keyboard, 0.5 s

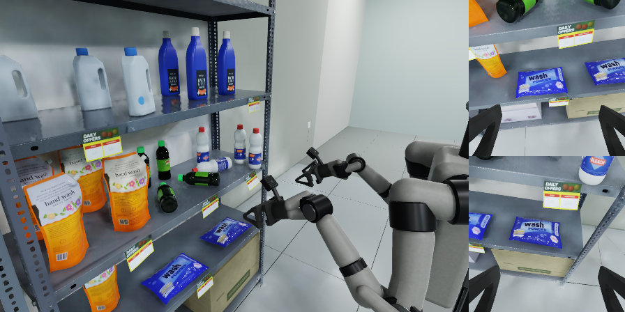R 294 487 1080, -74 44 50, 51 -10 85, 89. L 67 478 770, -71 42 57, 65 9 75, 89. Base. Camera 552, 0 34 94, 100 0 0

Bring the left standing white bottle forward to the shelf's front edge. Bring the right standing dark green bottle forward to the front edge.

R> a9 r54 s4 q2 j5 L> d11 r50 w24 i4 e1 j3
